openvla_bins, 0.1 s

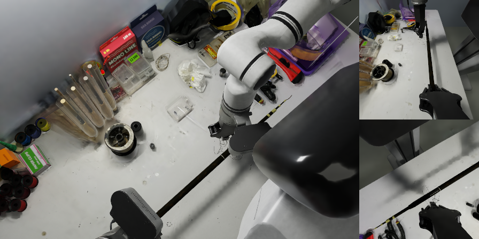R 114 42 793, 2 40 92, -98 21 -7, 0. L -59 228 712, 31 2 95, 66 71 -24, 15. Camera 850, 0 -32 -95

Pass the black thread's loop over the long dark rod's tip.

127 129 128 128 128 128 0 128 128 128 128 128 128 0
